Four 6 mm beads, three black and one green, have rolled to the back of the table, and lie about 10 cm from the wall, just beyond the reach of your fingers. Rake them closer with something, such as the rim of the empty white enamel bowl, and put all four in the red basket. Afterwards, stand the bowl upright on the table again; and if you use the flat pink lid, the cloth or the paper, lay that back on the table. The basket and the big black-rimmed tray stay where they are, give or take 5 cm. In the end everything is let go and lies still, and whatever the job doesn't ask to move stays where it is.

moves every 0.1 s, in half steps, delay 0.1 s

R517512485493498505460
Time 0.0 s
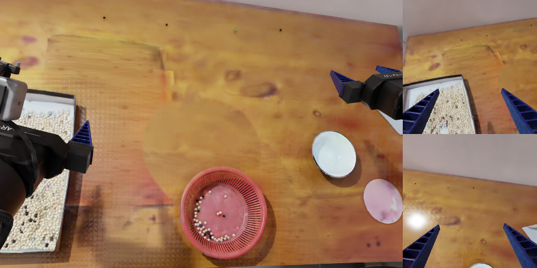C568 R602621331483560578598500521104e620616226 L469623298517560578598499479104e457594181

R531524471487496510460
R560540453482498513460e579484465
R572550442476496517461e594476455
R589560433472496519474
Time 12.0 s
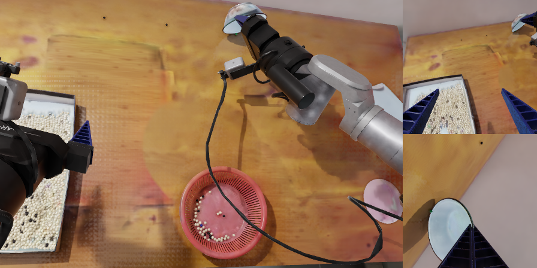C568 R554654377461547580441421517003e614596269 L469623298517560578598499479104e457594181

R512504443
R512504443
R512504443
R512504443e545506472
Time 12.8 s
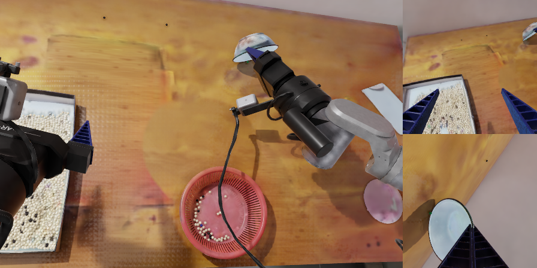C568 R560654356461547579441421517003e632601257 L469623298517560578598499479104e457594181

R507504472
R507504478
R502494494
R499484507
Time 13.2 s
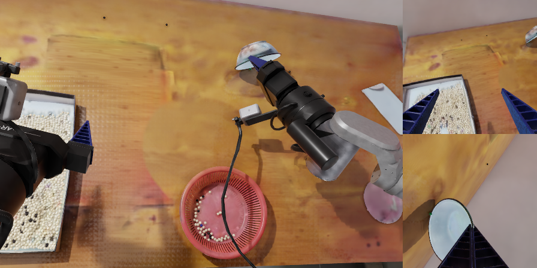C568 R561654352461547579441421517003e635601254 L469623298517560578598499479104e457594181

R496476515
R496474515
R497486508
R498494503
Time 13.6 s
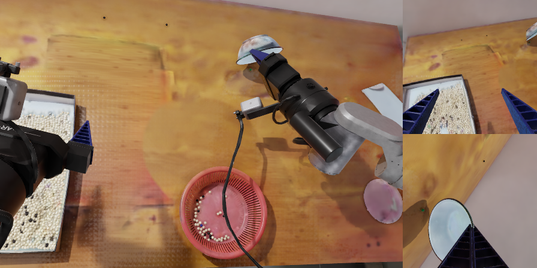C568 R560650354461547579441421518003e636599256 L469623298517560578598499479104e457594181

hold
hold
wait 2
R497488500496500512498 L519502515509506502460
R494476501489502524498 L538506530516512505460
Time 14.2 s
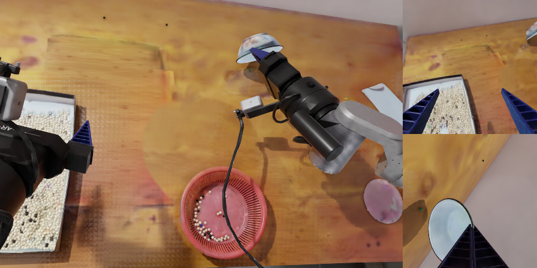C568 R560650354460547579442420518003e637598257 L470623299517559579598500478097e458595181

R493460505485504539498 L562510544523520506460
R489446507481504549498 L578512557529524508462
R491444508478506554498 L589516565534528509474
R491442508475506557498 L596516572537530509489
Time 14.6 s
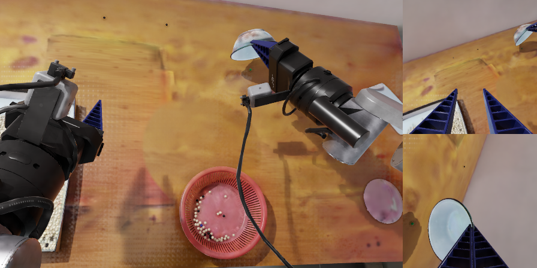C568 R558642354448543574469410531003e640596257 L483624309527544586593513465039e461600185

R487448507476506560498 L596518572537530509500
R490456510477506558498 L598518570537530509500
R492474507476506560498 L595522570535530510500
R494482508476506560498 L595524570534530512500
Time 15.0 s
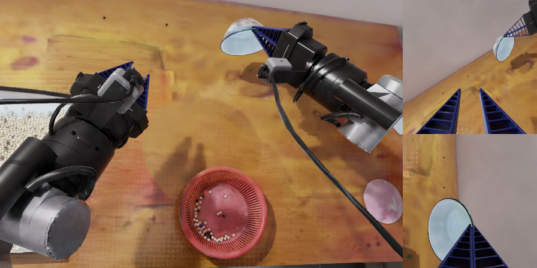C568 R554630356433528569516415550003e642595257 L506626327546518587580534450033e457601203

R495496506474506558498 L591524572531528512500e430434685
R494500508474506558498 L588526575532528515500e489460675
R495504506476506550498 L576518568521520512500
R495506503480506541498 L558510562511508506500
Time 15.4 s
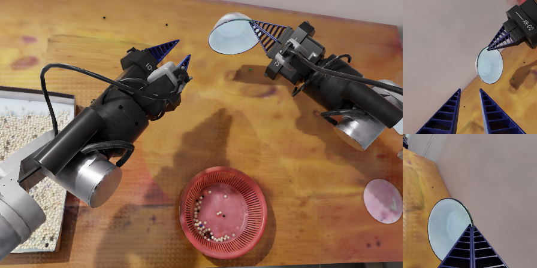C568 R553629357427511568549440563003e639597256 L524629341560505580568550446033e450594231

R496504505486504530498 L540502547
R498504503491502521498 L527502534
R500502503495500509498 L512504517
L503502505
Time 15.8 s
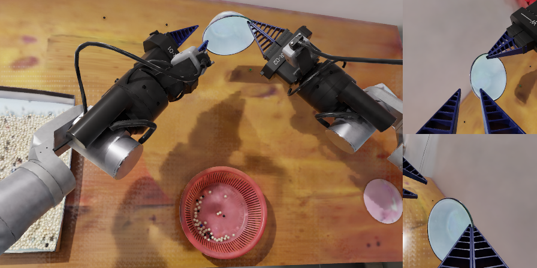C568 R552629358427505568558453566003e637599256 L530630348561503579567551447033e456596240

hold
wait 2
L513504518497498500500
L525506536494496501500
L527500537
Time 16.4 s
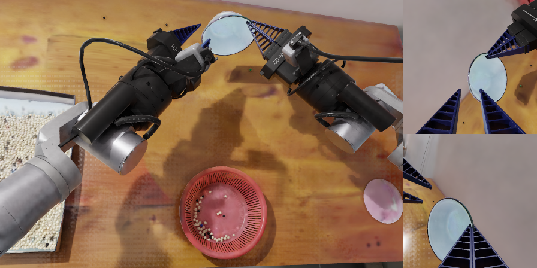C568 R552629358427505568558453566002e637599257 L533631352560505580568550446033e458597243

L519498533
L518502529
L520502526
L512500514
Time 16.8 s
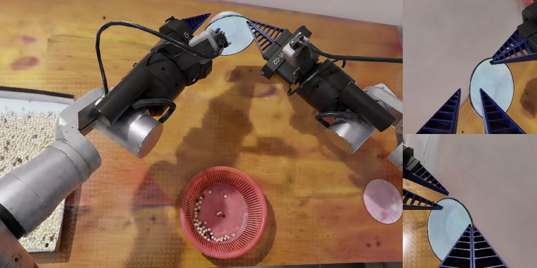C568 R552629358427505568558453566002e637599257 L536631357559505580568550446033e463598247

L505498504
hold
hold
L500500500500498500468
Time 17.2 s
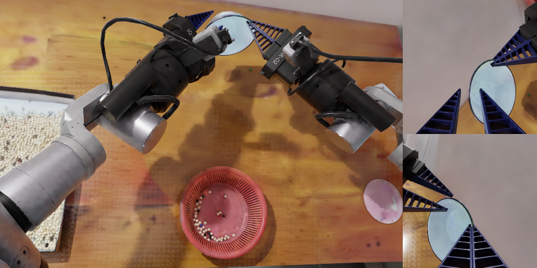C568 R552629358427505568558453566002e637599257 L537631359559505580568550446033e464598248

L500500500500498500468
L500500500498500499482
hold
hold
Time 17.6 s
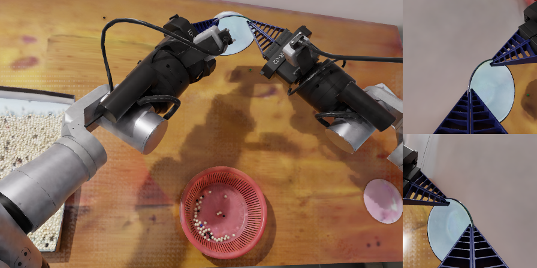C568 R552629358427505568558453566003e637599257 L537631358559506580568550446003e465598248

hold
hold
R500500500500500500522
R501500498500500500522
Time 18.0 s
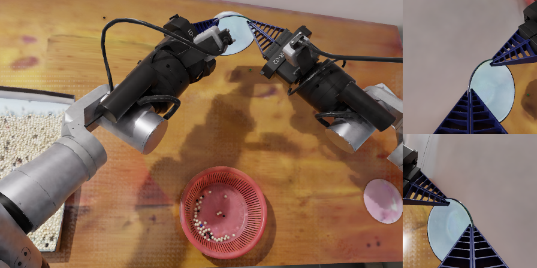C568 R552629358427505568558453566006e637599256 L537631358559506580568550446003e465598248

R521500481500502500515
R539502464
R553518468487510500500
R555526480476518499500
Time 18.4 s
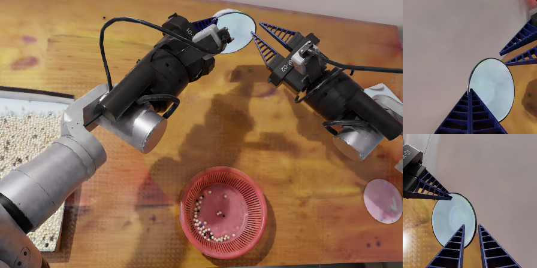C568 R557630354428506569560454566023e640600252 L537631359559506581568550447003e464598248

R554538497464528497500 L499500507504502514499
R554546509456534498500 L495498516507502526499
R553548514452538500500 L486494527510502539499
R557550515451540497500 L485494534511502550499
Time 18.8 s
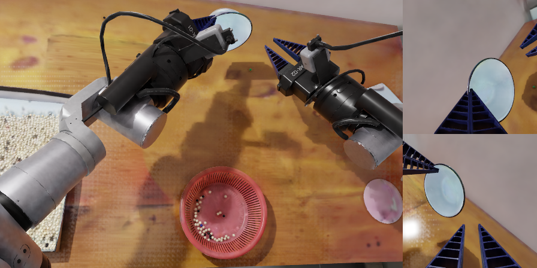C568 R569640354445529578573471562023e640605243 L536631361559512580559561448003e465598249

R557550515451540497500 L483494540514504557499
R557550515453538498500 L482494542512504558499
R558548518451538497500 L478506544514502562499
R556552516450538496500 L482512542514502560499
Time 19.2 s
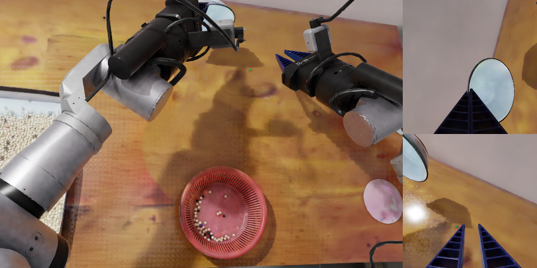C568 R582653356471563572590492543023e628607248 L532632370551530581520587455003e469597253

R555550518451538497500 L479528542513502561499e518472542
R554554515451538497500 L481534543514504562499e520468546
R548548513457534496500 L480548541515506565499
R541540510463530496500 L482556539513504561499
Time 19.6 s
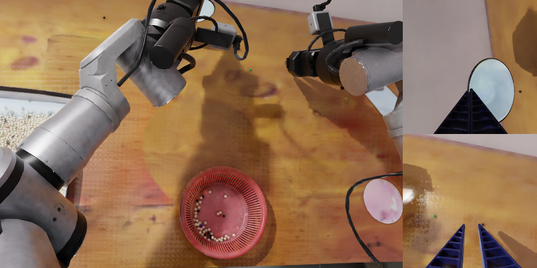C568 R593664360490585552598500519023e620600262 L527639379536541584477591465002e476594260

R529530505473520499500 L483552535509502553499
R519520502480514499500 L482546529508500545499
R510512500490508500500 L485532522507500533499
L492524514504500521499e526484518
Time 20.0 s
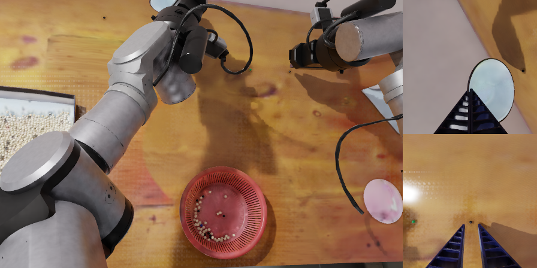C568 R598668361496592540600501508023e614592272 L524648385522546586447580471002e486594264

L495508509503500510499e508484516
Re508496503 L499504502501504508499
Re508496503 L500500500
R504498501
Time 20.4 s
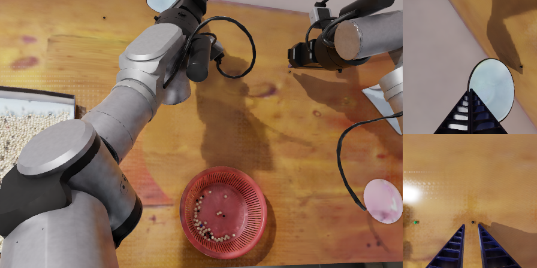C568 R598669360496592539600502507023e614591273 L524649386520546586443577472002e488592266

hold
hold
hold
hold
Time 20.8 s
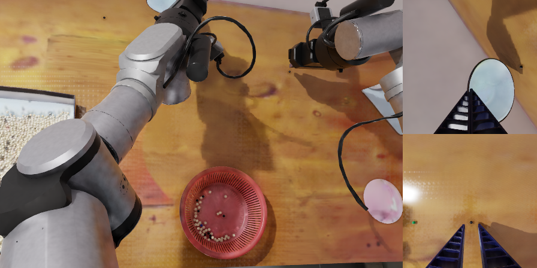C568 R598668360496592539600502508023e614591273 L524649386520546586443577472002e488592266

hold
hold
L499514502496502505499
L499526502494504508499
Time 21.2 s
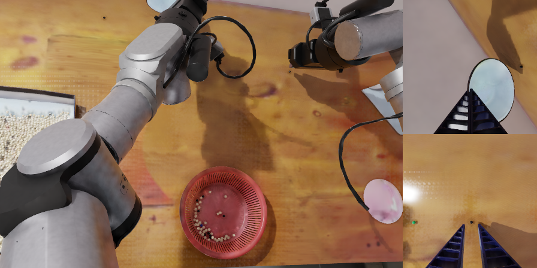C568 R598668360496592539600502507023e614591273 L524650386520547586442576472002e489592266

L500528500497504508499
L500526500
L499516492
L495508481
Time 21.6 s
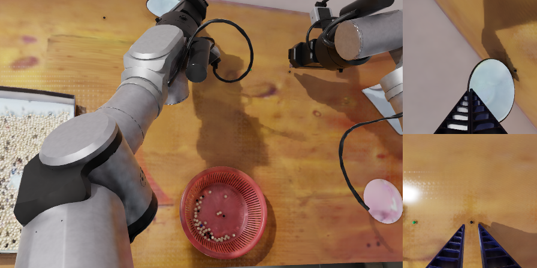C568 R598668360496592539600502507023e614591273 L524654386520548585439574472003e491592267

L496508466e447506486
L497508459e444506484
L498508448
L498508442
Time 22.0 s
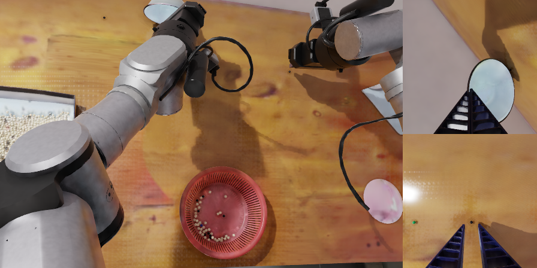C568 R598668360496592539600502507023e614591273 L523654380520548585439574472003e483593264

L498508442
L499506440
L496506441
L496506441
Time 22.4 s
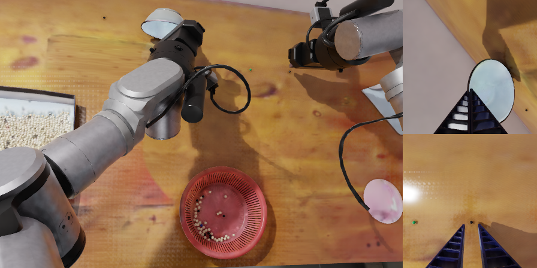C568 R598668360496592539600502507023e614591273 L522654367520548585439574472003e473596256

L496506443
L497506446
L496506456
L496506463
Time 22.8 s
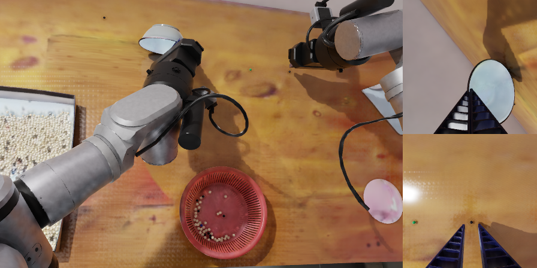C568 R598668360496592539600502507023e614591273 L521654358520548585439574472003e467598251

L494506472
L495506478
L486496374
L476488264
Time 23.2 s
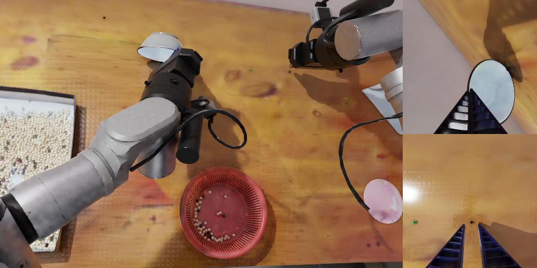C568 R598668360496592539600502507023e614591273 L519653346519548586438574473003e462598243

L493480341
L508466481497500495499
L473458578504492498499
L453478595501490498499
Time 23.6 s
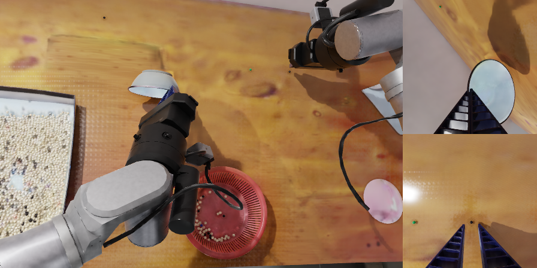C568 R598668360496592539600502507023e614591273 L517650329519549585440574471002e453598232

L433486610502488501499
L431484619502488501499
L429490622502486501499
L430494620502486501499
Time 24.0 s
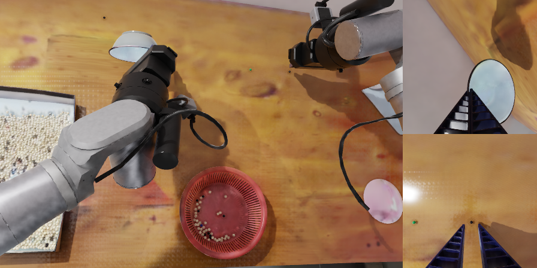C568 R598668360496592539600502507023e614591273 L505647352513549586442574466002e455593243

L431504616502486501499
L428508616502486501499
L438512601500488500499
L442510586500488503499
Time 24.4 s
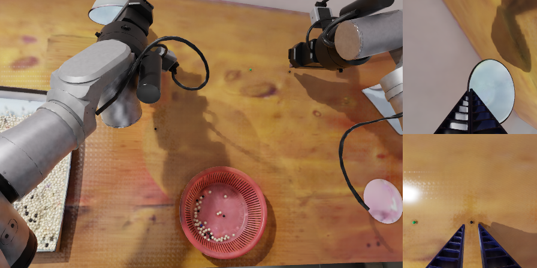C568 R598668360496592539600502507023e614591273 L490648378504549587446575461002e465590257

L460510560499492502499
L469506542
L482504519
L493502505
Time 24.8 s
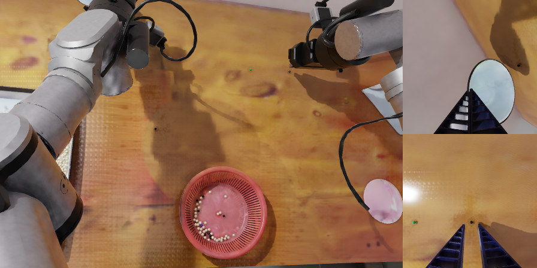C568 R598668360496592539600502507023e614591273 L485649387501549587447574459002e474588265

hold
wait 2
L503510502498502503499
L505518504494506508499
L503520502492504507499
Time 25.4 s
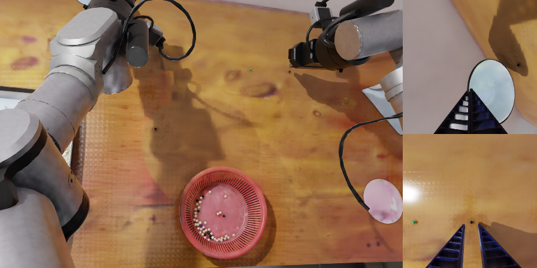C568 R598668360496592539600502507023e614591273 L485651387501551586445573458002e476587266

L499520502
L500520500
L497518500
L496510489
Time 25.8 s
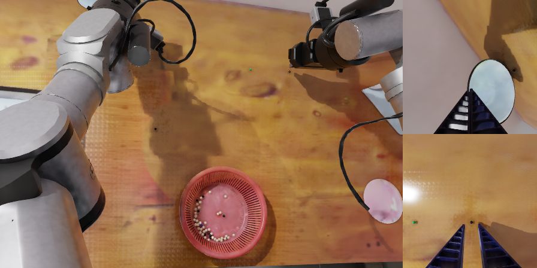C568 R598668360496592539600502507023e614591273 L486655388502552585443570458003e479587267

L496510476
L500508464
L502508458
L507508449
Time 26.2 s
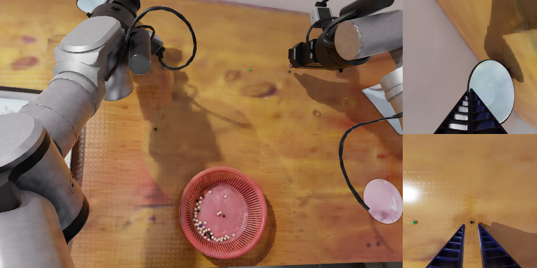C568 R598668360496592539600502507023e614591273 L486655383501552585443570457003e473589263

L508508442e446504465
L509508441e450502463
L509508441
L510506442
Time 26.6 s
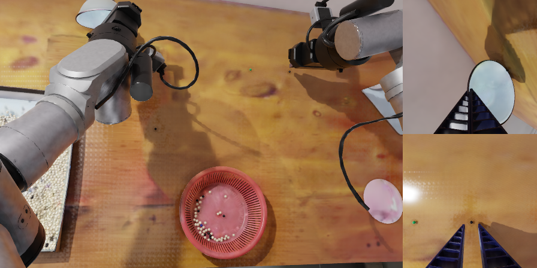C568 R598668360496592539600502507023e614591273 L487655373501552585443570457003e464590257

L509506441
L508506442
L508506445
L505506455
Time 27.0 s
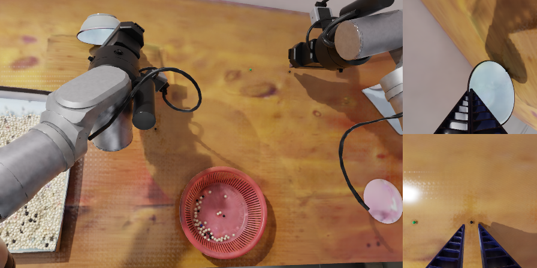C568 R598668360496592539600502507023e614591273 L488655362501552585443570458003e458591250

L504506463
L500504472
L500504477
L498496493
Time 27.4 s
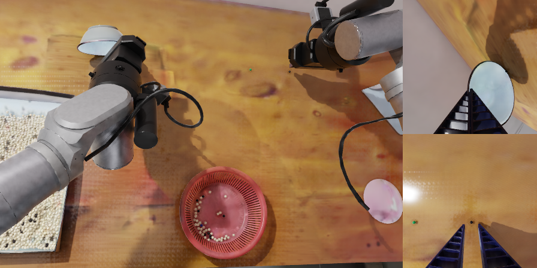C568 R598668360496592539600502507023e614591273 L490655356501552585443570458003e455592246

L496486505
L494478513
L498474516
L498484509
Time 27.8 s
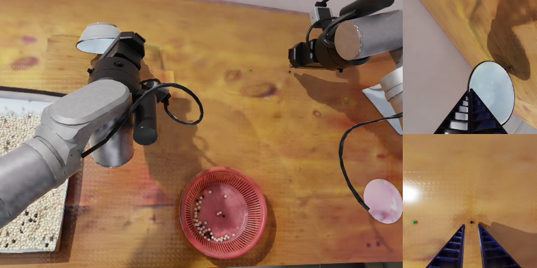C568 R598668360496592539600502507023e614591273 L489652357501553585444570457003e454590246

L500494503
hold
hold
L492492501500494490499
L484484500499486482499
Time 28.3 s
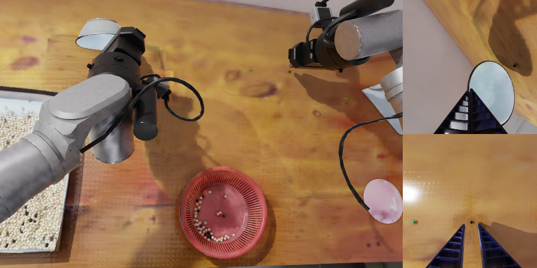C568 R598668360496592539600502507023e614591273 L489651357501553585446572456003e453589247

L473472502499478469499
L470466502498472460499
L465460503499466456499
L465456503500464452499
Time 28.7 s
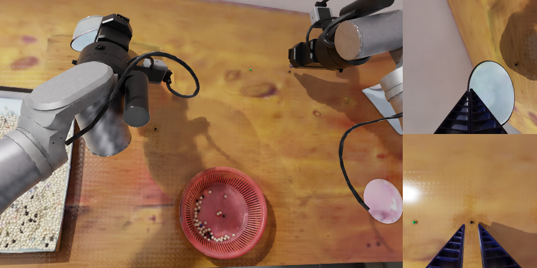C568 R598668360496592539600502507023e614591273 L483645357499554584477582447003e451588245

L462456503499464450499
L459456503497464452499
L462460503500464452499
L462464503500464452499
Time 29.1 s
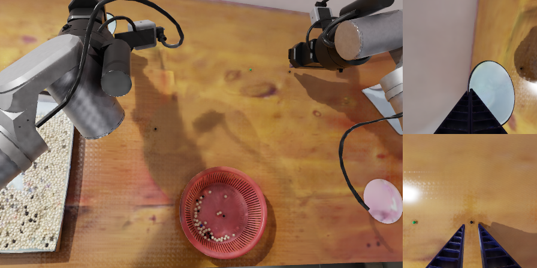C568 R598668360496592539600502507023e614591273 L476637358497556583518582445003e448586243

L462474500497464452499
L459478503497464452499
L459490503499464450499e504516488
L458496502499462450499e509520489
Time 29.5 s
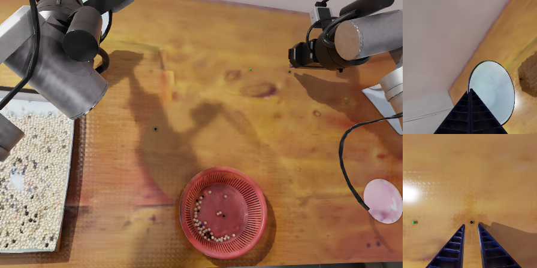C568 R598668360496592539600502507023e614591273 L468632358497559581563564456003e447587241

L459508500499462450499
L458512502497464452499
L459524500497464452499
L458528502499462450499
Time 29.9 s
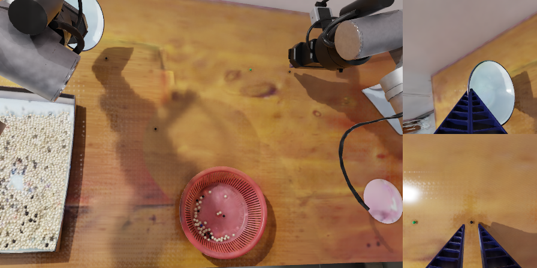C568 R598668360496592539600502507023e614591273 L459635359497561579591535477003e450590239

L462540500497462449499
L459544500499462450499
L459552500499464450499
L457558499497462452499
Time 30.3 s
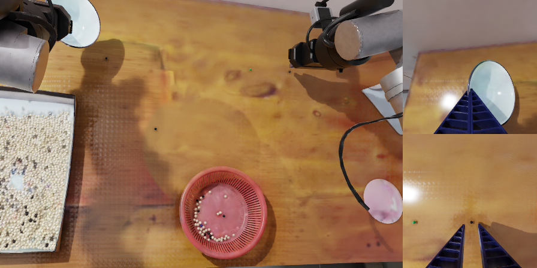C568 R598668360496592539600502507023e614591273 L453642359499563578600503499003e452593240

L458558502496462451499
L462556503497464449499
L458552502498464455499
L463550501498466458499
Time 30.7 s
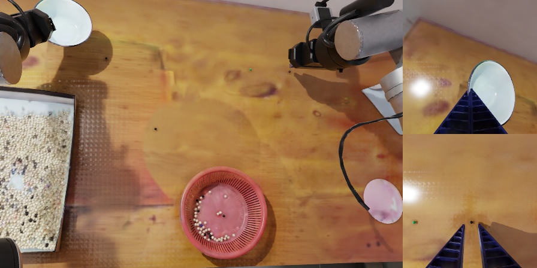C568 R598668360496592539600502507023e614591273 L445656359502565576589464528003e457595243

L473542502501474467499
L477540500499480476499
L487538500498488486499
L492536501501494493499
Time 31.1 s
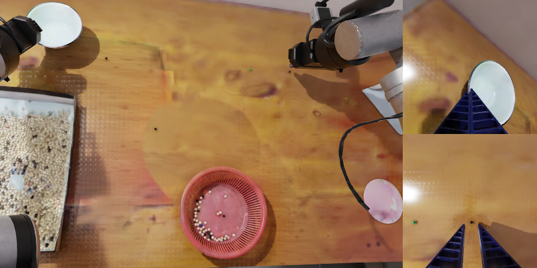C568 R598668360496592539600502507023e614591273 L441663359503565576577450539003e460595248

L497534500
L497530498
L498516499
L498506499
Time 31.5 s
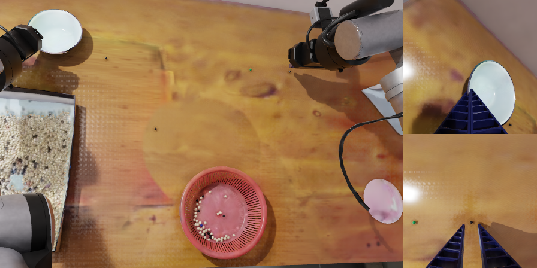C568 R598668360496592539600502507023e614591273 L441670359504565576575448540003e463594252

hold
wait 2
L499500502500500500523
L500500500500500500523
L499482479500500500516
